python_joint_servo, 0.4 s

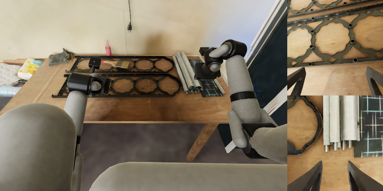R joints -19 8 3 -102 34 89 19, 610 -208 139, 48 4 -88, 6 -100 -1, 38. L joints 5 21 7 -132 8 74 -2, 562 288 130, 74 13 -67, -2 -98 -21, 89. Torso joints 594. Base. Camera 64 58 579, 69 1 -72, 2 -100 0
right.servo_j([-0.328, 0.145, 0.058, -1.788, 0.594, 1.560, 0.332])
right.gripper.move(0.038)
left.servo_j([0.093, 0.371, 0.115, -2.305, 0.140, 1.289, -0.027])
left.gripper.move(0.089)
torso.move(0.594)
base.move(0.000, 0.000, 0.000)

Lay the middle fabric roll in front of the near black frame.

base.move(0.020, 0.001, 0.000)
